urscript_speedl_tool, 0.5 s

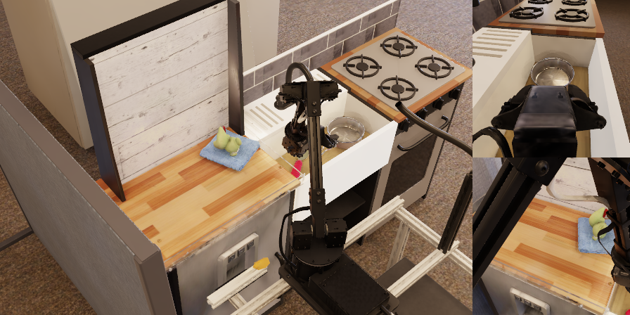R 219 1009 1089, 58 43 69, 76 1 -65, 43. Camera 1134, 0 71 71, 100 0 0

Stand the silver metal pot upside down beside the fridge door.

speedl(in_tool([-0.027, -0.004, 0.025, 0.00, 0.00, 0.00]), a=5)
rq_move(41)
